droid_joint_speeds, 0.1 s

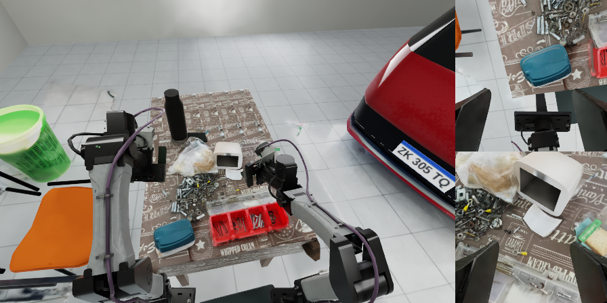R joints 14 84 50 15 -19 -6, 414 -72 195, 79 53 -31, 56 -83 -1, 76. L joints 11 84 110 -86 5 9, 276 272 321, 50 1 -87, 1 -100 0, 87. Camera -92 46 867, 66 -3 -75, 0 -100 3

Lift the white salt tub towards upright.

[0.40, 0.64, 0.08, 0.73, 1.05, 0.25, 0.30, 0.00, 0.00, 0.00, 0.00, 0.00, 0.00, 0.00]
